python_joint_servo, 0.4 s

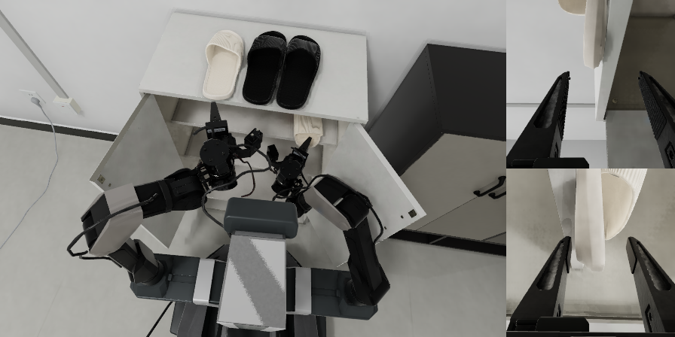R joints 46 126 -49 -80 -72 -94, 407 -136 -218, 90 -43 -2, 2 0 100, 45. L joints -58 93 -73 -27 71 95, 330 133 3, 97 25 0, 0 0 -100, 53. Camera -113 10 576, 46 3 -89, 9 -100 2
right.servo_j([0.804, 2.198, -0.864, -1.395, -1.257, -1.635])
right.gripper.move(0.045)
left.servo_j([-1.004, 1.622, -1.271, -0.471, 1.248, 1.663])
left.gripper.move(0.053)

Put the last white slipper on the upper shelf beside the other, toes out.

right.servo_j([0.888, 2.164, -0.735, -1.508, -1.343, -1.657])
right.gripper.move(0.046)
left.servo_j([-0.893, 1.710, -1.393, -0.408, 1.138, 1.631])
left.gripper.move(0.054)
